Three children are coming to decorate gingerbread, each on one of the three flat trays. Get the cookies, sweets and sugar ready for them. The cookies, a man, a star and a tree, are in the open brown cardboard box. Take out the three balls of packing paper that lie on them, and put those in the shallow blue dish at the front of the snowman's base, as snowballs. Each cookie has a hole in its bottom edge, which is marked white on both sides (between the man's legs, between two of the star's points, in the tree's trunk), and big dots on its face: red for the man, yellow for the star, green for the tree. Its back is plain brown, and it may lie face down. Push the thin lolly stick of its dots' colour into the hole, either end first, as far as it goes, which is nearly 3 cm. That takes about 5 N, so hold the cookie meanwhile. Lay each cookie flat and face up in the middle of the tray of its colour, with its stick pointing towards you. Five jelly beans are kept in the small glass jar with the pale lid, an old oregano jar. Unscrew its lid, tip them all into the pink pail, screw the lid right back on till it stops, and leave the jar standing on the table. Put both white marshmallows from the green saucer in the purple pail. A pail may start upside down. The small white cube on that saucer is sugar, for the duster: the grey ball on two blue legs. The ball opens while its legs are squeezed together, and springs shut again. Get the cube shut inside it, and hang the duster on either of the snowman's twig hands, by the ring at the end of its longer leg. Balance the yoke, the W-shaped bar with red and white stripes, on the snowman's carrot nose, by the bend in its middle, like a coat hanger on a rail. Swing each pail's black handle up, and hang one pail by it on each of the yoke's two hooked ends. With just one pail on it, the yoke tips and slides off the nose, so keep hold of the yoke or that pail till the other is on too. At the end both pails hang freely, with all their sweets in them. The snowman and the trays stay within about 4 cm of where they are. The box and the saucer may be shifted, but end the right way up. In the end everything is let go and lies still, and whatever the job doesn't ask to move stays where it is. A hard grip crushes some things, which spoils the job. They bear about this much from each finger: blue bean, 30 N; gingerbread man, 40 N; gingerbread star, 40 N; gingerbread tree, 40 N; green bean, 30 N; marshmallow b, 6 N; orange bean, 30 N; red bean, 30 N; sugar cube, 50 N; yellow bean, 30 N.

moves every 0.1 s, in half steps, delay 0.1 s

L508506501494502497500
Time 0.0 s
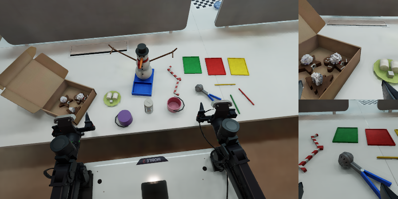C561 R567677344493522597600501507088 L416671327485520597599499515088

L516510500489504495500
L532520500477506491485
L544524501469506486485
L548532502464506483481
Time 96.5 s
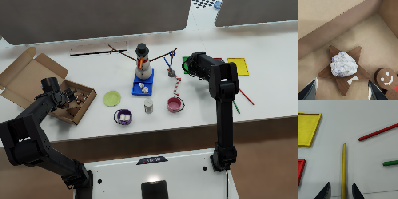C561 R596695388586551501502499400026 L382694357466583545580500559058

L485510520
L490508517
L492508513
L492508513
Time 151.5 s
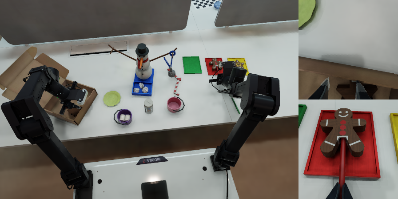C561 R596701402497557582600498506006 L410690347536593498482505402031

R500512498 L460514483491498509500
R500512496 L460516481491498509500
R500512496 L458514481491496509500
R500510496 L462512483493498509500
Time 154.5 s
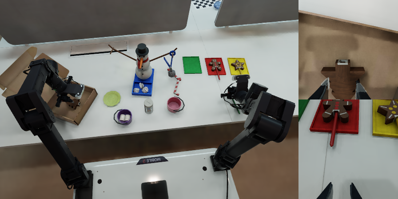C561 R605695373492554584600499510022 L398692357516599497485500401031

R511502429504488500500
R510502433504488502500
R505502440502490502500
R499502456502490502500
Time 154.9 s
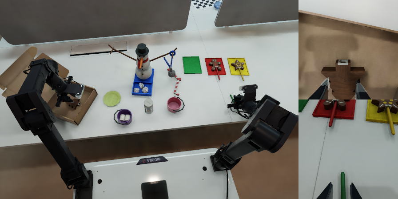C561 R609695360490552585599499513022 L398692357516599497485500401031

R498504464502492502500
R498502468501492504500
R497500471501492504500
R495500475501494504500
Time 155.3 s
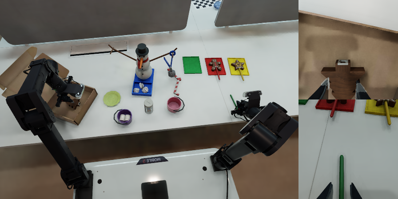C561 R611695355488552585599499515022 L398692357516599497485500401031

R494498481502494502500
R494498487502494502500
R494500487501494504500
R496498485501496504500
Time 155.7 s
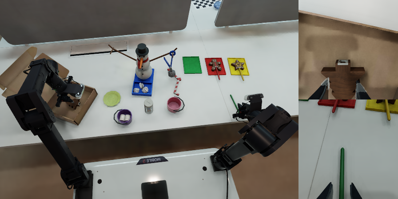C561 R611696351486552584599499517022 L398692357516599497485500401031

R496498485503496504500
R495498491503496504500
R492498497501496504500
R492498499501496504500
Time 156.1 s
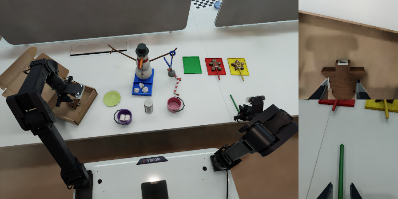C561 R612696349486551585599499517022 L398692357516599497485500401031

R492498499
R494496501
R492496501
R494498501
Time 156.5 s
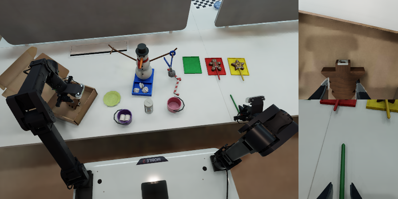C561 R611695349485551585598499518022 L398692357516599497485500401031

hold
hold
hold
R500508500 L502510500
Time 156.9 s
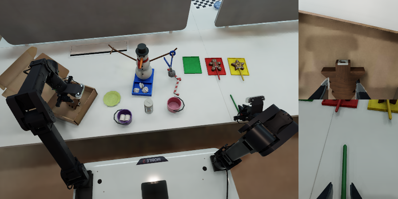C561 R611695349484550585598500518022 L398692357516599497485500401031

R500516500 L504518499
R502524500 L508532499
R502528500 L508536503
R502524500 L505532505
